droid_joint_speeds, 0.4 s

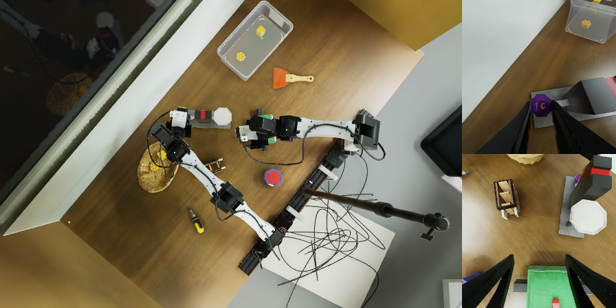R joints 31 97 70 -29 -9 -13, 356 5 147, 38 42 -82, 74 -67 0, 69. L joints -5 154 143 -44 39 43, 618 104 102, 40 -65 -64, -86 -51 -2, 27. Camera 314 157 1424, 4 -5 -100, -77 -64 0

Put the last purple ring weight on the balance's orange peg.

[0.00, 0.00, 0.00, 0.00, 0.00, 0.00, 0.25, 0.00, 0.00, 0.00, 0.01, 0.00, 0.00, 1.00]
